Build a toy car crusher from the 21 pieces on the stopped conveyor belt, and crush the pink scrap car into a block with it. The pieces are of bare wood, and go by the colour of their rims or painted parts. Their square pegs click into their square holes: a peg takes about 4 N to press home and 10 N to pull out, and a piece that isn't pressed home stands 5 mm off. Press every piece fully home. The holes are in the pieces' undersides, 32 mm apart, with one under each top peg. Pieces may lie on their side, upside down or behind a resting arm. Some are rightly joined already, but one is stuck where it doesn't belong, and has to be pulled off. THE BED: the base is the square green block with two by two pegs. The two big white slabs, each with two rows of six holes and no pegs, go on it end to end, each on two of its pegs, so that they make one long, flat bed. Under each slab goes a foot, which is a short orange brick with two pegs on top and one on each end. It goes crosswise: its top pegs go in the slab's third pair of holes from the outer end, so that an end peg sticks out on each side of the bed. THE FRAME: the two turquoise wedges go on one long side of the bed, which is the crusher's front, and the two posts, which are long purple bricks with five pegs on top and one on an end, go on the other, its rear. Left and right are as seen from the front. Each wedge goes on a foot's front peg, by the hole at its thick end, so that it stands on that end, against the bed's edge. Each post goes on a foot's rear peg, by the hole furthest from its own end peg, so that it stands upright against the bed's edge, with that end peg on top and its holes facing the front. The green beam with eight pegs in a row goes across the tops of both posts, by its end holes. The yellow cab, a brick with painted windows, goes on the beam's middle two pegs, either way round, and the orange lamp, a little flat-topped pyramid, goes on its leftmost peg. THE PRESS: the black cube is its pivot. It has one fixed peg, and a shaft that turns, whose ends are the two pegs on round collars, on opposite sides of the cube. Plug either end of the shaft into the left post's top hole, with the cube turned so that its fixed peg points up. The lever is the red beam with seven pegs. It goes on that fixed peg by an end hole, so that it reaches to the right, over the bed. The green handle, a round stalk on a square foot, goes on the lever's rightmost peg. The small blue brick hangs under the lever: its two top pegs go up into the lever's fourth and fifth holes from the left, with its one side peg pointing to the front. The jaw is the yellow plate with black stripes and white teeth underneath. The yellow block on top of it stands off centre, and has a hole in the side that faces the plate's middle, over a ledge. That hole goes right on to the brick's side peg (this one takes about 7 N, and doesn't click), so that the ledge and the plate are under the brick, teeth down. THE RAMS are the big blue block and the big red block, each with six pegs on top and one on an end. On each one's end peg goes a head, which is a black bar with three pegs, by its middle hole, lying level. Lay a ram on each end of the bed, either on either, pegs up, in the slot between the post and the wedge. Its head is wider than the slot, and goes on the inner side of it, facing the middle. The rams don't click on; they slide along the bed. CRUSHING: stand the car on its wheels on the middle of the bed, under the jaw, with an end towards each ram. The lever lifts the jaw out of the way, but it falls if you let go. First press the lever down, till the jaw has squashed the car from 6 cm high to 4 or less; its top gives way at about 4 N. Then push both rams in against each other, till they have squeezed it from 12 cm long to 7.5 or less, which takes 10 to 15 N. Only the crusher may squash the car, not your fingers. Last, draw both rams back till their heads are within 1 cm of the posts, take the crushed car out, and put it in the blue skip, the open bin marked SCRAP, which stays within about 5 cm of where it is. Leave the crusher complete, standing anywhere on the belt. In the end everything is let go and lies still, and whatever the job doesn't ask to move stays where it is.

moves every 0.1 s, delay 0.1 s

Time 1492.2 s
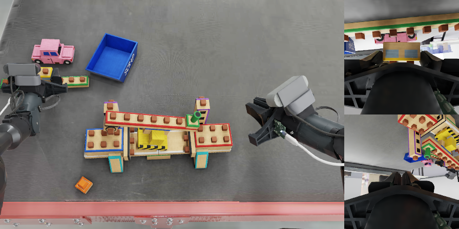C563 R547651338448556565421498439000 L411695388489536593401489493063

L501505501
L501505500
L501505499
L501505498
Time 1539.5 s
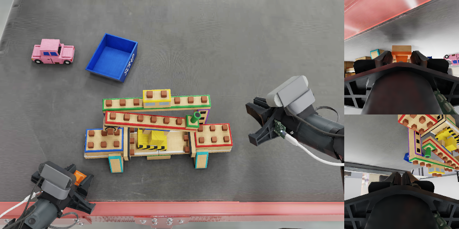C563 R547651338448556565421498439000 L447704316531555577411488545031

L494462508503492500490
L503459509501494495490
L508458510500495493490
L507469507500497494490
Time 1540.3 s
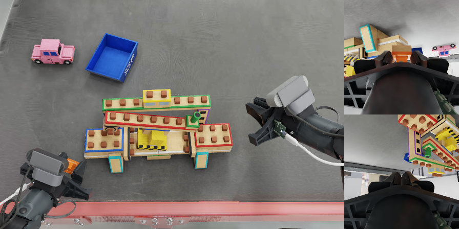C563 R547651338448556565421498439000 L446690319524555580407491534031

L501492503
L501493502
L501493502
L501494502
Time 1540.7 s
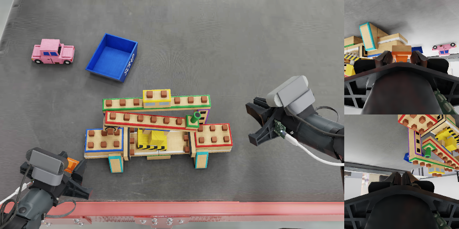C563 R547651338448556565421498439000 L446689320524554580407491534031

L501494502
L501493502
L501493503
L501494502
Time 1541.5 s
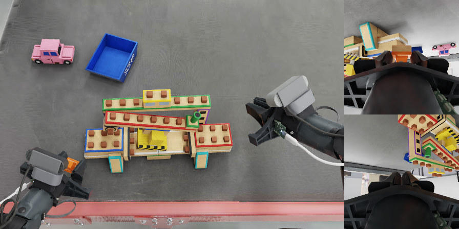C563 R547651338448556565421498439000 L446689320524554580407491534031

L501495502
L501496502
L500497501
L500498501
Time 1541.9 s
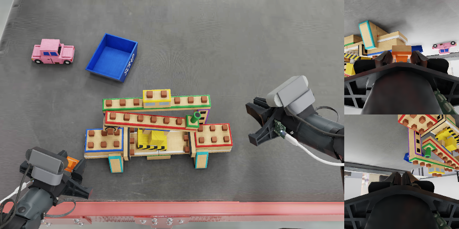C563 R547651338448556565421498439000 L447688320525553581407490535031

hold
hold
hold
hold
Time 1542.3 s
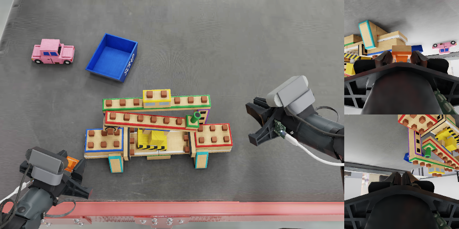C563 R547651338448556565421498439000 L447687320525553581407490535031

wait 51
L502492504500499498490
L503485508500499497490
L505475512500497495490
L505470515499497493490
L506465518497495491490
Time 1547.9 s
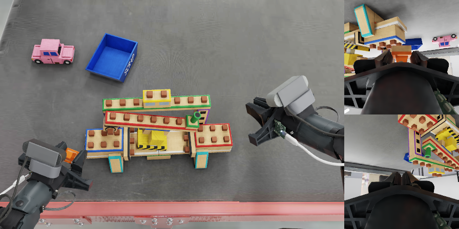C563 R547651338448556565421498439000 L448680324525549583406492533031

L506462520496494490490
L505464520495494490490
L504466519494493490490
L502471518494493492490
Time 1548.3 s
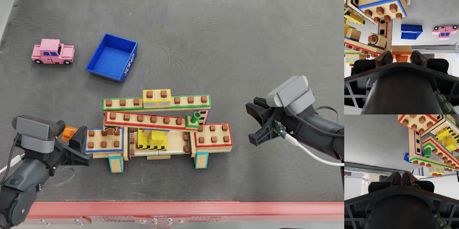C563 R547651338448556565421498439000 L450663332526546585404506526031

L502475517494493492490
L502480516494494494490
L502484515494494494490
L503489514493495496490
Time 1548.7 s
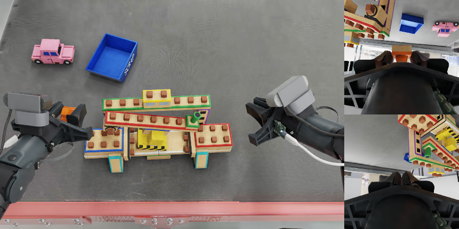C563 R547651338448556565421498439000 L450654339523547585403516518031

L505492512493495497490
L507496510493496499490
L508498509493497500490
L508499508492497501490
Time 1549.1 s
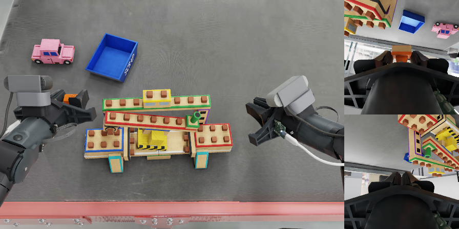C563 R547651338448556565421498439000 L452651344521551583403521511031

L508500507493498502490
L505501503495498502490
L504502501495498502490
L503502501495498503490
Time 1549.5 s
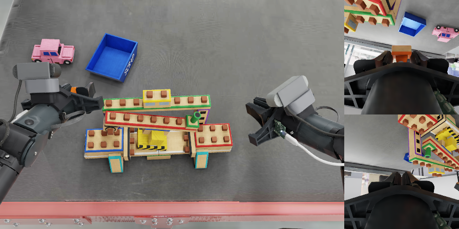C563 R547651338448556565421498439000 L455651346520556580403522508031

L504502502495498503490
L504502502496498504490
L504502501496498504490
L501502499497499503490
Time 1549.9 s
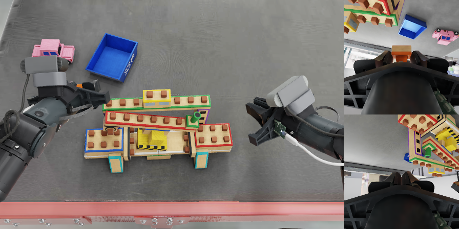C563 R547651338448556565421498439000 L458652349518560578403522505031

L498501497498499503490
L496500496
L496499496
L496499496
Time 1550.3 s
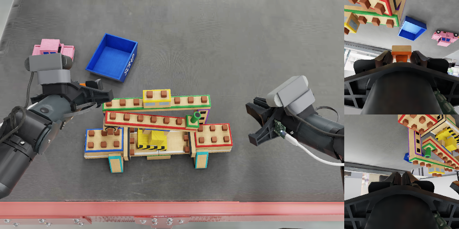C563 R547651338448556565421498439000 L458652349517561577402521505031

L496499496
L496499496
L496499496
L496499496
L497499496
L497498497
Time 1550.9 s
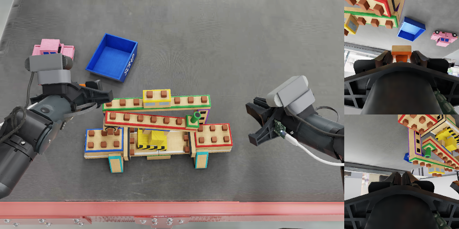C563 R547651338448556565421498439000 L458653348516563576402520504031

L498497498
L498497498
L498497498
L499497498
L499497498
L499497498
L498497498
L498497498
L499497498
L502499501499499501490
L506500503497498502490
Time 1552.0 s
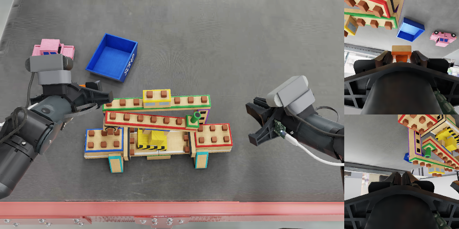C563 R547651338448556565421498439000 L458653348515563576402519504031

L511503506495497503490
L512508507494496504490
L511510506494496505490
L505507503495497504490
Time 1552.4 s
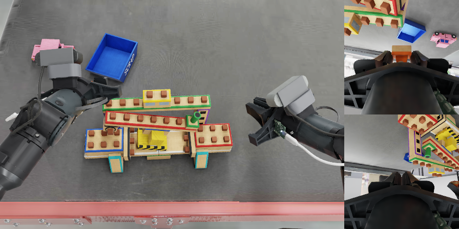C563 R547651338448556565421498439000 L462653350512566574401517501031

L503506502496497504490
L502505501497497504490
L504505501497497504490
L503506501497497504490
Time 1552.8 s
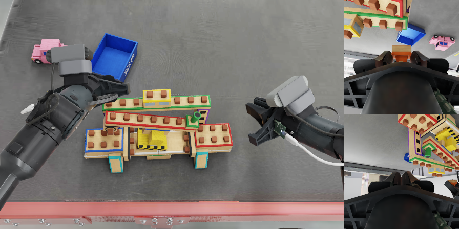C563 R547651338448556565421498439000 L465655351508570571401514497031

L503506501497497504490
L500504501498497504490
L498503500498498503490
L495501499499499503490
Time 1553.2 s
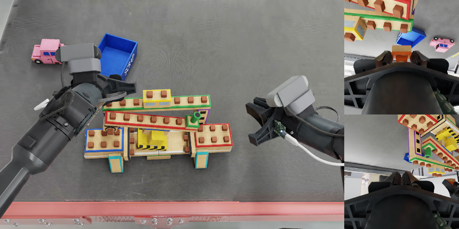C563 R547651338448556565421498439000 L467656352506571570401513495031

L495501499
L495501498
L495501498
L495501498
L494501498
L494501498
L495501499
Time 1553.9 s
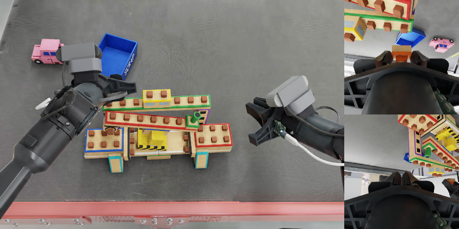C563 R547651338448556565421498439000 L467656352505572569401512495031

L495500499
L496500499
L496500499
L496500499
L496500499
L496500499
L497500499
L497500499
L498500499
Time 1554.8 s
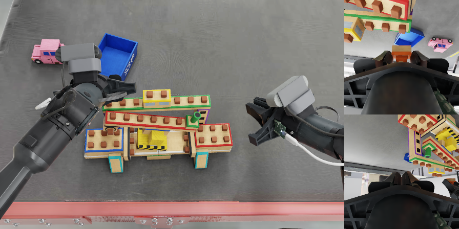C563 R547651338448556565421498439000 L466656352504572569401511494031

hold
L498500499
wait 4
L499503500
L499505500
L499507500
L500508500
L501507501502499498490
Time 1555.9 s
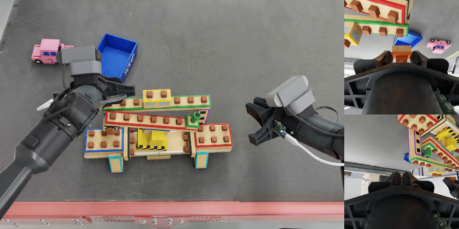C563 R547651338448556565421498439000 L465659351502573568401509494031

L502503501502499498490
L502502501502499498490
L502502501
L502502501
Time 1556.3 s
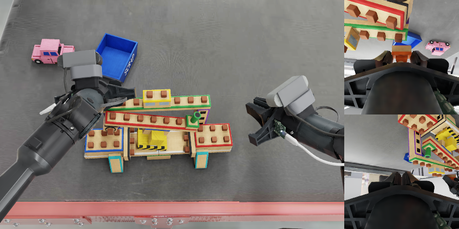C563 R547651338448556565421498439000 L465661351501573568401509493031

L502499501
L502497501
L502497501
L502497501
L502497501
L502497501
L502497501
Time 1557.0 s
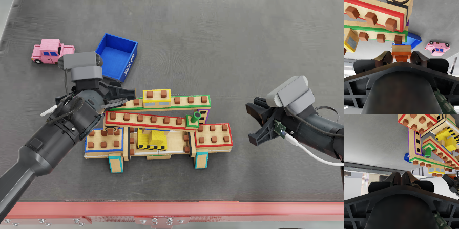C563 R547651338448556565421498439000 L465662351502573569401509493031

L501497500
L501498500
hold
hold
